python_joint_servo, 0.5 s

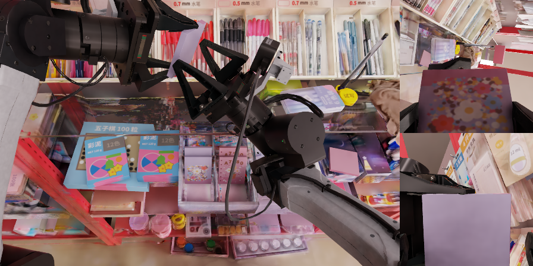R joints 25 82 50 69 -25 38, 336 5 443, 48 69 54, 88 -38 -29, 97. L joints -12 96 127 -67 49 -61, 344 30 455, 36 -85 -39, 16 -35 92, 74. Camera 5 8 712, 57 -2 -82, -2 -100 1
right.servo_j([0.436, 1.430, 0.871, 1.200, -0.436, 0.664])
right.gripper.move(0.097)
left.servo_j([-0.205, 1.680, 2.215, -1.168, 0.857, -1.066])
left.gripper.move(0.074)

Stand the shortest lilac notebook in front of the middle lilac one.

right.servo_j([0.453, 1.453, 0.914, 1.169, -0.415, 0.646])
right.gripper.move(0.098)
left.servo_j([-0.205, 1.680, 2.215, -1.168, 0.855, -1.066])
left.gripper.move(0.067)
